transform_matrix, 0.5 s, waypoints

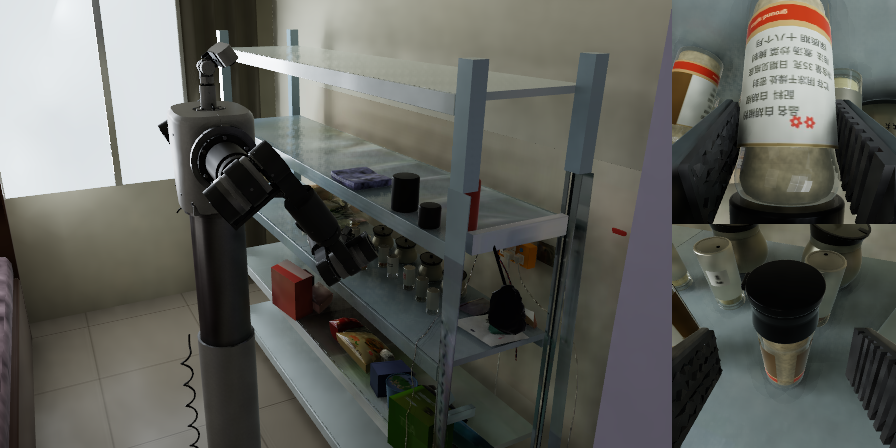R 503 136 106, 79 35 -50, 41 -91 0, 58. L 522 269 73, 63 -45 -63, 47 87 -14, 39. Camera -287 -1655 904, 35 87 -34, 93 -37 0
right matrix: 0.461 0.406 0.789 0.503 0.203 -0.914 0.351 0.136 0.864 -0.001 -0.504 0.106; gripper: 0.058
left matrix: -0.612 0.472 0.634 0.522 0.209 0.870 -0.447 0.269 -0.763 -0.141 -0.631 0.073; gripper: 0.039

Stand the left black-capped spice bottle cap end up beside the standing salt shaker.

right matrix: 0.455 0.409 0.791 0.504 0.203 -0.912 0.355 0.136 0.867 -0.001 -0.498 0.107; gripper: 0.057
left matrix: -0.544 0.476 0.691 0.527 0.295 0.879 -0.374 0.265 -0.785 0.000 -0.619 0.065; gripper: 0.034
